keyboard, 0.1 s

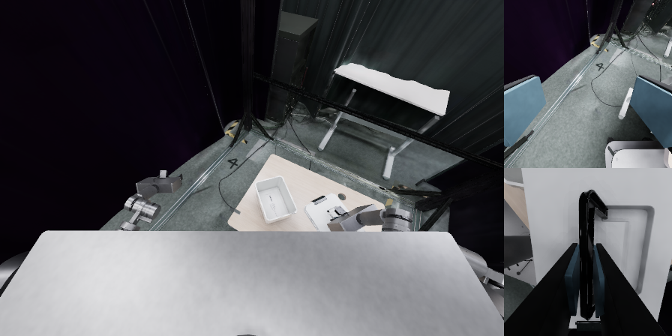R 352 687 174, -8 98 19, 90 -1 43, 10. L -398 725 401, 1 68 73, 100 -1 0, 82. Base. Camera 989, 1 85 53, 100 -1 0

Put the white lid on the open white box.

R> d3 f1 s1 x10 B 0 0 0.1
